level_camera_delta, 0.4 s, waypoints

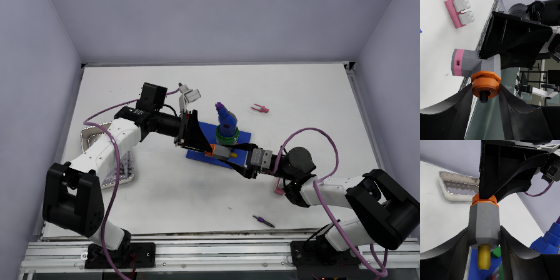R 44 760 391, -97 -16 18, 23 -47 85, 38. L -6 745 403, 94 32 -6, 27 -88 -40, 34. Camera 969, 0 87 50, 100 -1 0

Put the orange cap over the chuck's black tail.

R499493500503500501462 L503491497548518495466
